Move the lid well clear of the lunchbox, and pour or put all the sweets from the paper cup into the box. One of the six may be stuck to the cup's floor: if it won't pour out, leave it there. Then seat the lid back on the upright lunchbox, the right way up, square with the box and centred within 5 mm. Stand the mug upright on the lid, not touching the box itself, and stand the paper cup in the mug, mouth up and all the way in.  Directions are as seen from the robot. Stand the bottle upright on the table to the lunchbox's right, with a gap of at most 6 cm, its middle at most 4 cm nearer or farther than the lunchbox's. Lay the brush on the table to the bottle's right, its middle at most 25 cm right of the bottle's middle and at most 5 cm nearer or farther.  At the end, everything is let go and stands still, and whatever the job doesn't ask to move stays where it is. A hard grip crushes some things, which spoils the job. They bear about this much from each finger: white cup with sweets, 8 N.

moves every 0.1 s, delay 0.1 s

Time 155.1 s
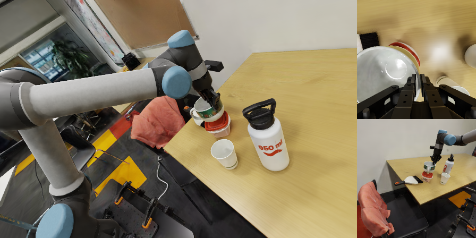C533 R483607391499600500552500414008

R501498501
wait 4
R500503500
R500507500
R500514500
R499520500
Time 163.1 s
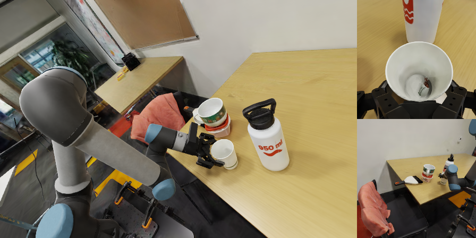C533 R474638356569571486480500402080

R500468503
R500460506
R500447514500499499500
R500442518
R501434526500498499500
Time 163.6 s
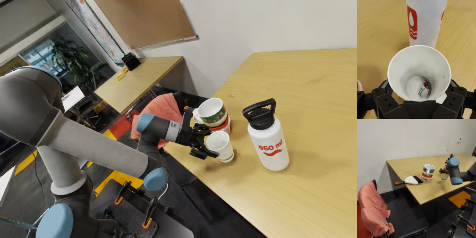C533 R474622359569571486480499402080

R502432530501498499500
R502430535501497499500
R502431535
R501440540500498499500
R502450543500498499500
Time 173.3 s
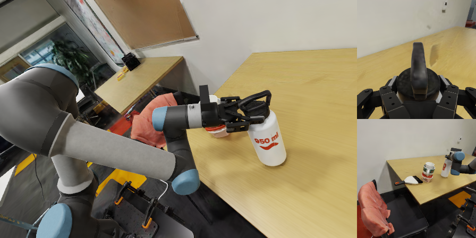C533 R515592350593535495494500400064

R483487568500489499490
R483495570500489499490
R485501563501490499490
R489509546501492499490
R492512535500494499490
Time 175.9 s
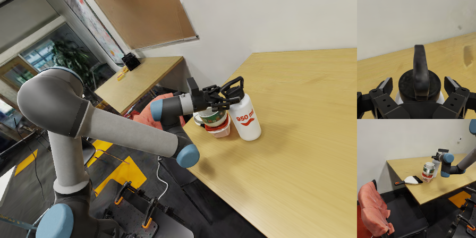C533 R507596385593534514514500401085

R495499499
R490497498
R479493497
R472488496
R459485499497497501500
R452484502495494502500
R445486512490487503467
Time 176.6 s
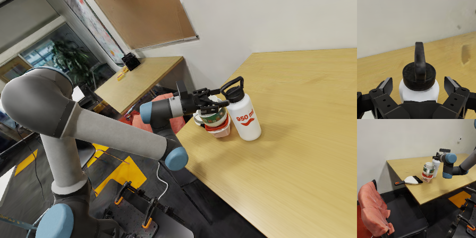C533 R495593384592535515516498401085

R444489518487482504467
R445496530481474506469
R446501536478471508484
R453509545476468509500
R457514548476468509500
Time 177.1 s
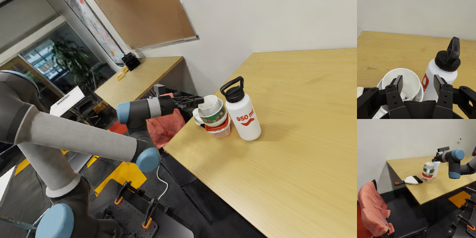C533 R471591396580550533549478416052

R466522553476467509500
R471526555476467509500
R476529557476467509500
R477531557476467509500
R478532557476467508500
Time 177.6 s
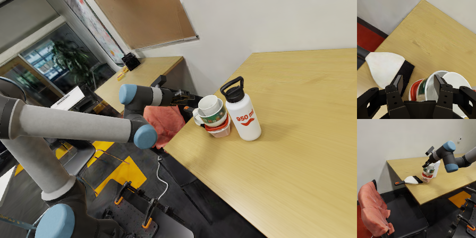C533 R457603420549576543586465464052

R478532556476467508500
R477532556476467509500
R477532556476467509500
R478532556476468509500
R479532555476468509500
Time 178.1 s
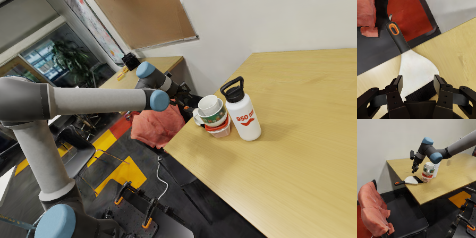C533 R448618445517595527594476524052

R481528548479472508500
R484524541482475506500
R488517528488483504500
R492512520491488503500
R496506509496495502500
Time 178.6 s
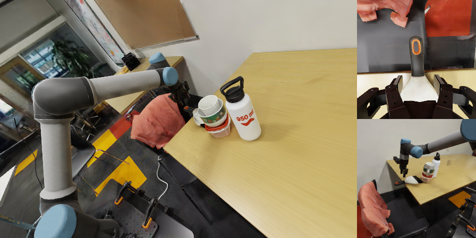C533 R441629464501600502579498562052

R498503504
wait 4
R500505500
R500510499
R500520499
R500528498
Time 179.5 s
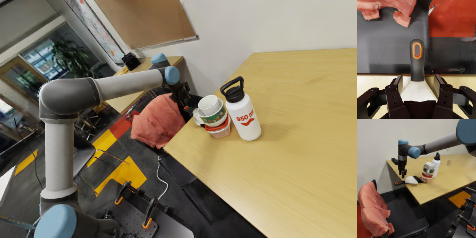C533 R440632465500600500577500564052

R501535498
R501537497
R501533498
R501528498
R501520498
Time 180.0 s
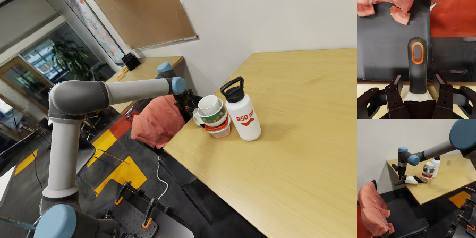C533 R440646465500600500577500564052

R500515498
R500509499
R500506499
R500503499
R500502499
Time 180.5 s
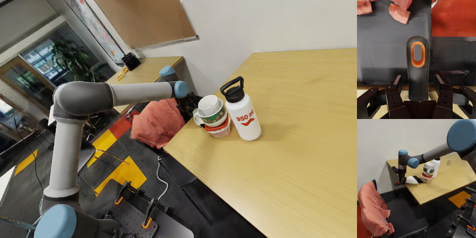C533 R440650465500600500577500564052

R500502499500500500460
R500502499500500500460
R500502499500500500460
R500501499500500500464
R500501499500500500467
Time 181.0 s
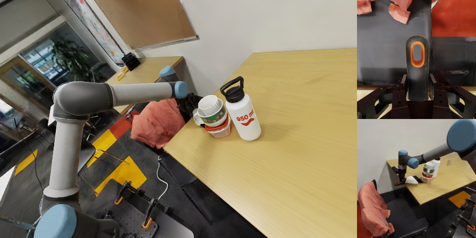C533 R440651465500600500577500564034

R500501499500500500467
R500497499500500500467
R500493499
R502483502500498500490
R504475506501496500490
R510461515503491500490
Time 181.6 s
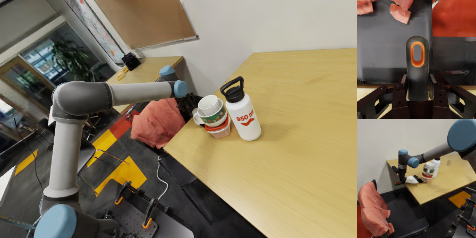C533 R440648465499600500576501565034

R514453522505487500490
R522445529506481500490
R527443531507478500490
R536446521506478499490
R540453510505480498490
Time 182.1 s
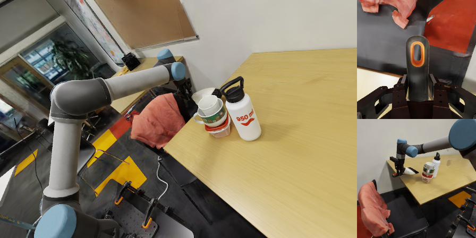C533 R449629475498600506557496582034

R547462489502484497490
R552467477501486497490
R556472463500488496490
R558471460500489496490
R559470458499490495490
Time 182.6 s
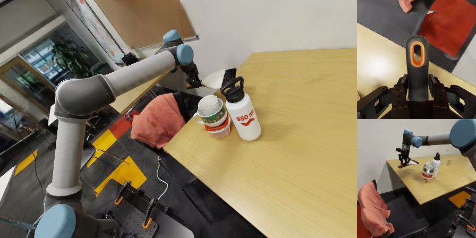C533 R470615467500600508536492593034

R559469458499490495490
R559468457499490495490
R558468457499490495490
R558471456500492496490
R557476455500493496490
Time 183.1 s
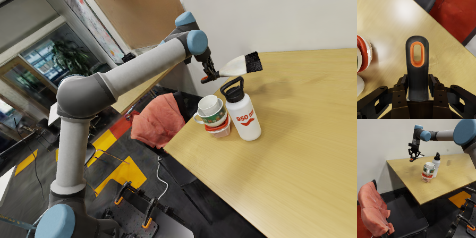C533 R496604447505600506520493598034

R556483451500497498490
R554488450
R553495447501503499490
R551499446502504499490
R551501444502506500490
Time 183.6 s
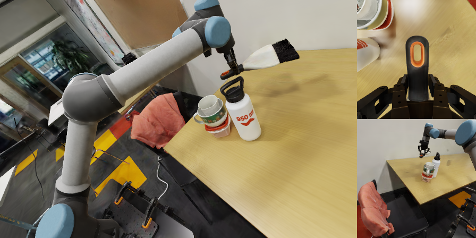C533 R520599424507600506518492598034

R550502444501506500490
R551502444501506500490
R550502444501506500490
R548503444502505501490
R545505445502505501490
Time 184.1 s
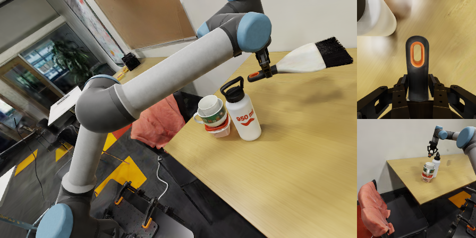C533 R543601398507599508527491596034

R533512447503501502490
R522518448503499502490
R501529451504494503490
R488535453505492504490
R472540459503487504490
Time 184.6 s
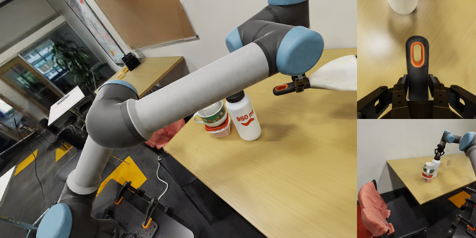C533 R552611374502599512526488596034

R466542462501484502490
R459544469496481500490
R457544473494480498490
R460542481492481497490
R464541485492482496490
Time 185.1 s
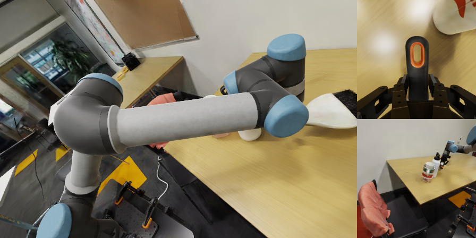C533 R535633359496600509500491600034

R475534491493486496490
R482530494495490496490
R492519498497495498490
R496516500
R500508501
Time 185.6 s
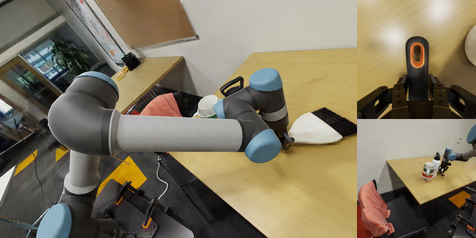C533 R525649355499600500483500599034

R501504501
hold
hold
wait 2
R501500501500500499519
R501500501500500499519
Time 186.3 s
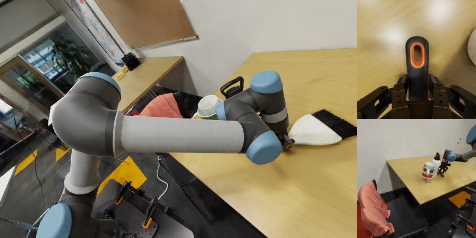C533 R525650355499600500483500599034

R500500500500500500519
R499500500500500500512
hold
R500499500
R500493500
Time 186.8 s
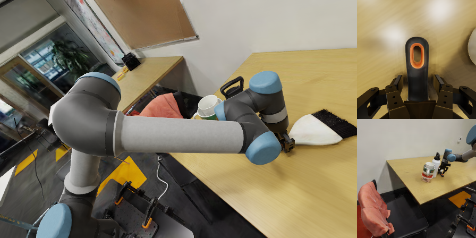C533 R525651355500600500483500598052

R500488500
R501475499
R501466499
R498452495
R495445491
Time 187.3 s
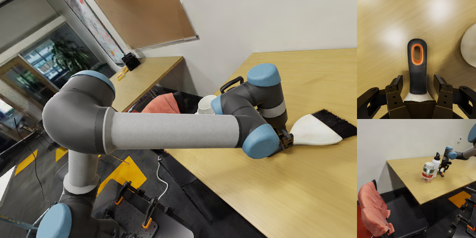C533 R524642355499600499483500599052

R490439482
R487439477
R485447475
R485454477
R488468482
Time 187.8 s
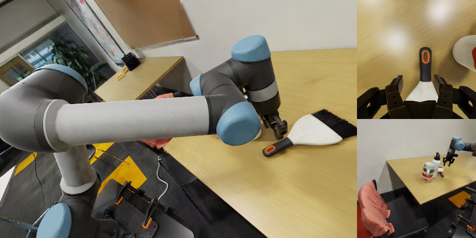C533 R519618347500600500483500599052

R491476487
R496488494
R498494497
R499498499
hold
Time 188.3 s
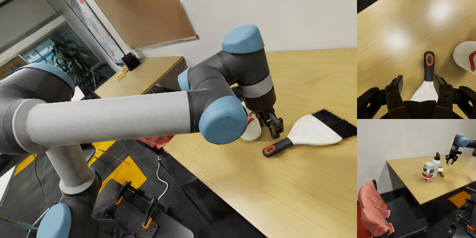C533 R517611343500600500483500599052

hold
hold
hold
hold
hold
hold
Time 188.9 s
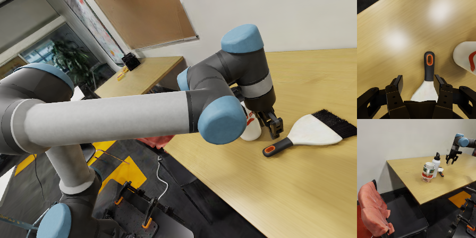C533 R517610343500600500483500599052

hold
hold
hold
hold
hold
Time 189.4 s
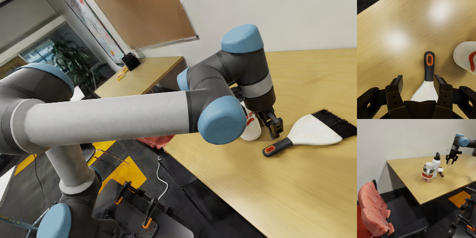C533 R517610343500600500483500599052

hold
hold
hold
hold
hold
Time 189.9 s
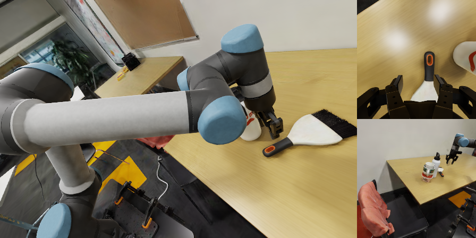C533 R516610343500600500483500599052

done
